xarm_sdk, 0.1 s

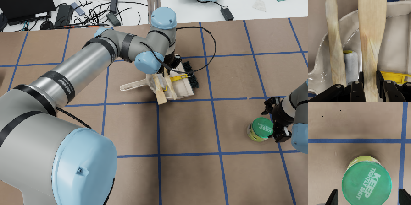R 398 -409 89, 0 0 -100, -100 -1 0, 88. L 654 -41 82, 1 -3 -100, 25 -97 3, 21. Camera 178 -17 824, 41 4 -91, -2 -100 -5
right.set_servo_cartesian([397.9, -409.5, 89.5, -180.0, -0.1, -89.6])
right.set_gripper_position(850)
left.set_servo_cartesian([653.8, -41.1, 82.2, 178.2, 0.1, 14.2])
left.set_gripper_position(206)

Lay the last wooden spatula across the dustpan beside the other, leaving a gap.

right.set_servo_cartesian([397.8, -409.5, 89.5, -180.0, -0.1, -89.6])
right.set_gripper_position(846)
left.set_servo_cartesian([653.6, -41.1, 93.2, 178.2, 0.1, 13.7])
left.set_gripper_position(590)
